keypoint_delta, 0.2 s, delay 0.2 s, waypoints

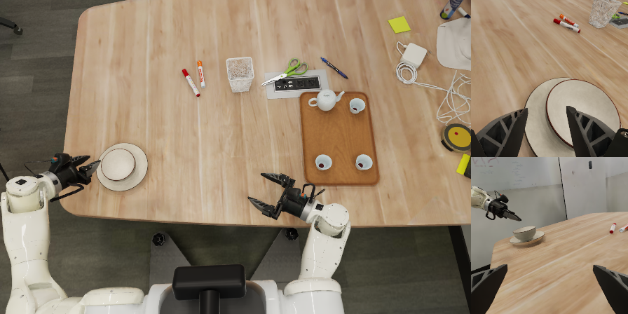R 73 1160 333, -89 9 44, 45 18 88, 89. L -475 1155 426, 46 60 65, 87 -16 -46, 41. Camera 1266, 0 93 36, 100 0 0

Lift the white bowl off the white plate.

L507521509497498505505496501
